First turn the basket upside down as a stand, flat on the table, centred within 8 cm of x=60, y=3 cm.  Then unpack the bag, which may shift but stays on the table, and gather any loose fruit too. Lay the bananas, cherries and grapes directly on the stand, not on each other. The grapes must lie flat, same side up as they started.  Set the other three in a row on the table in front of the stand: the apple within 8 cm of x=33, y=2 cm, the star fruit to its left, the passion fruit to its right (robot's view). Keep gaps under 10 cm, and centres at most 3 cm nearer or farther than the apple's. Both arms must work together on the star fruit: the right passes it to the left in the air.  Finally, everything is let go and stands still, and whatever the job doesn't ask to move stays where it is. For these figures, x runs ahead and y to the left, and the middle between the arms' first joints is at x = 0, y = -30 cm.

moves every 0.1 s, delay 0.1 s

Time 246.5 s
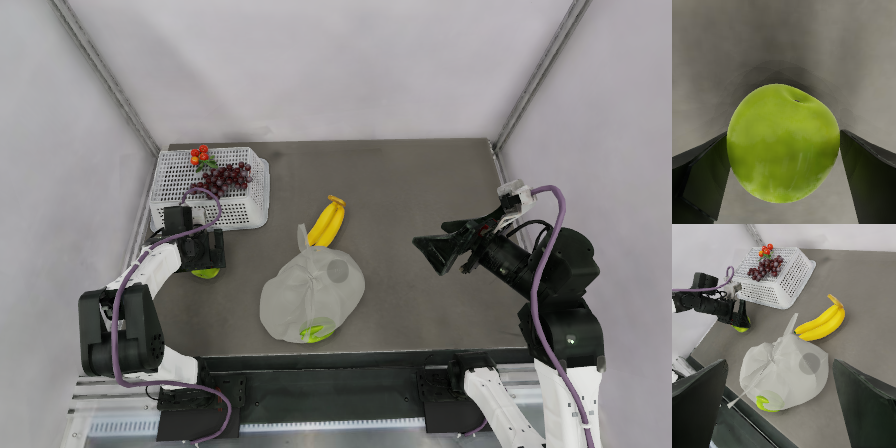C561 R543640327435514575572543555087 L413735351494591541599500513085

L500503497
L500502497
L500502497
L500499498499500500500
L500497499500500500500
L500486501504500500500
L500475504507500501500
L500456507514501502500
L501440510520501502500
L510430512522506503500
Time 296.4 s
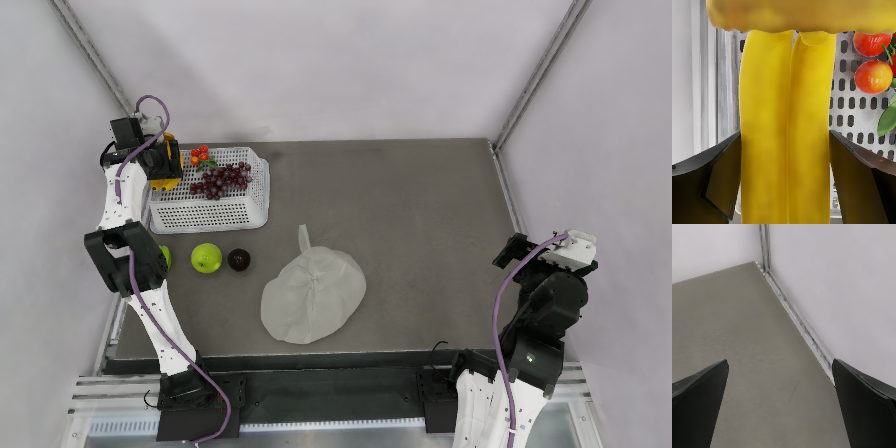C561 R601663331540513591591500459086 L383710412492575566599502510065

L498512500498500499521
L498510500
L498506500
L498506500
L498506499
L498502500
L498499500500500500500
L498487499503500501500
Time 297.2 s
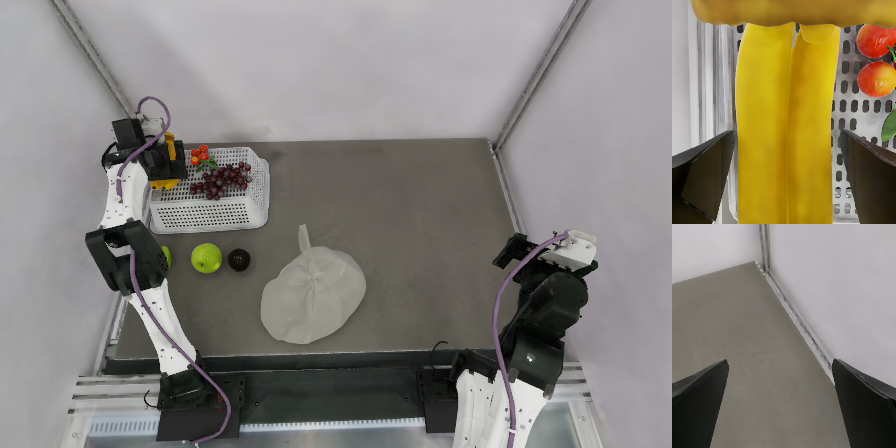C561 R601663331540513591591500459086 L383712412492575565599501510086

L498476498505500501500
L499455495508499503500
L500432492513499504500
L501407478517498505500
L503390464520497505500
L506392442519495505500
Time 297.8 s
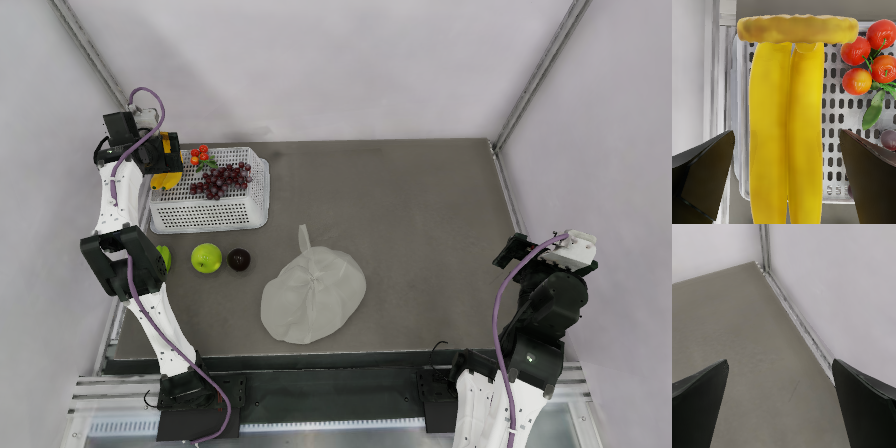C561 R601663331540513591591500459086 L384694409490567573599503511086

L507401428518493504500
L510424415516491503500
L511440409515489502500
L512460405514488501500
L511469406515488500500
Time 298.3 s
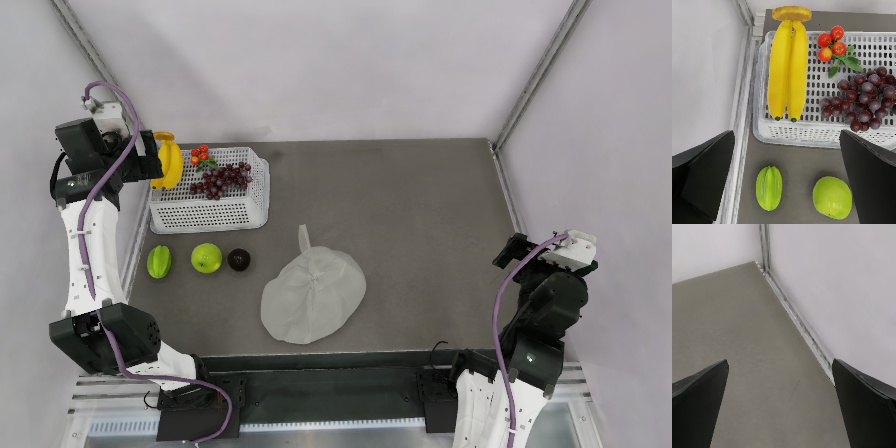C561 R601663331540513591591500459086 L391662377482550585598506517086

L511484409515488500500
L511496413515488500500
L512511421515488500500
L511522427515488499500
L506529442513489499500
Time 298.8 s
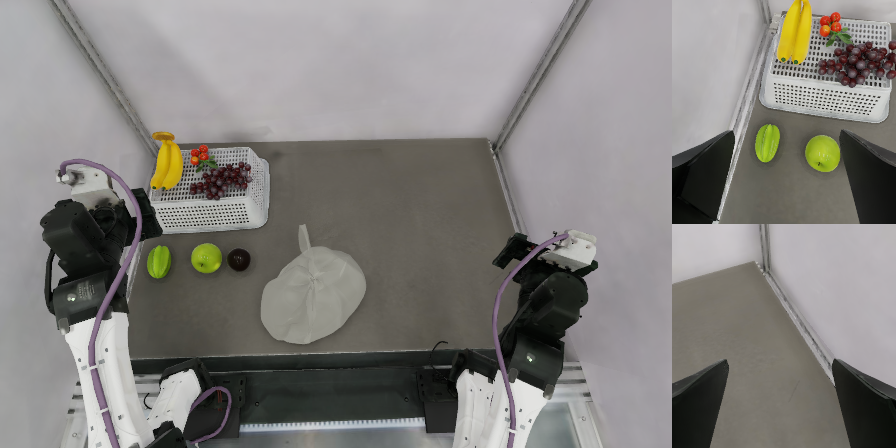C561 R601663331540513591591500459086 L400659340472531591596505528086

L503530454512490498500
L498524472509491498500
L496522485506493498500
L495515495503494498500
L494510500502495498500
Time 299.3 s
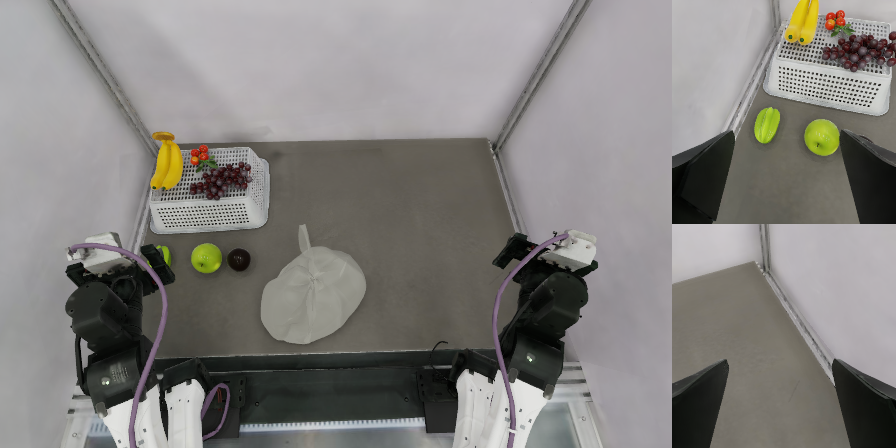C561 R601663331540513591591500459086 L403666326466520592594502534086

L494506502501496498500
L494506503501496498500
L495506503501497498500
L495506503501497498500
L495507503500497498500
L495507502500497498500
L495507502500497498500
L495507502500497498500
L495507503500497498500
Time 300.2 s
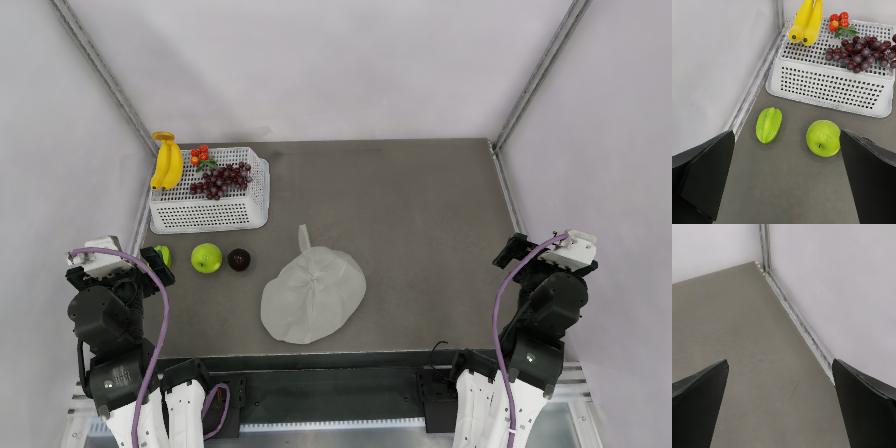C561 R601663331540513591591500459086 L402666326465519592594502535086

L495507503500497498500
L496506502500497498500
L496505502500497498500
L496505502500497498500
L496505502
